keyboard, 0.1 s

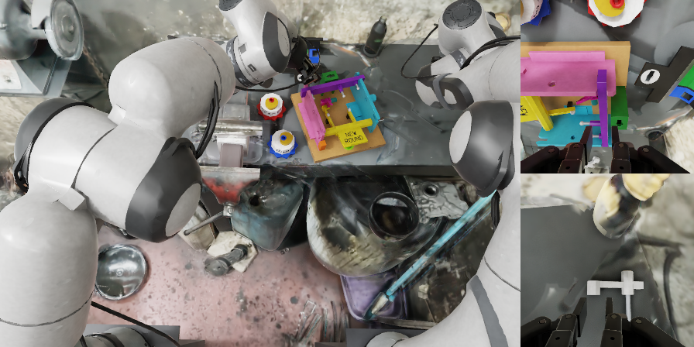R 562 835 665, 47 84 26, 86 -37 -35, 24. L 144 774 612, 54 83 15, -27 0 96, 24. Camera 922, 1 92 39, 100 -1 0

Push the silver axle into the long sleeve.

L> x1
